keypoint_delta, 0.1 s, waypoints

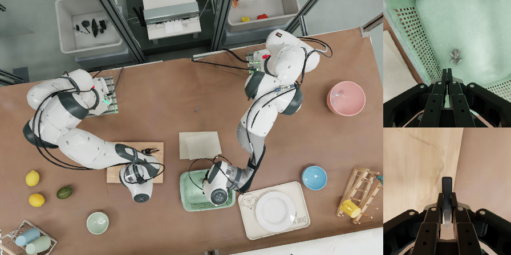R -252 1313 -36, -8 82 57, -13 -57 81, 12. L 74 1283 -192, -9 100 4, -22 2 -97, 4. Camera 1380, 0 100 8, 100 0 0

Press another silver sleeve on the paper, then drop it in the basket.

R502503499497493511501507490 L490509476522501495520502486
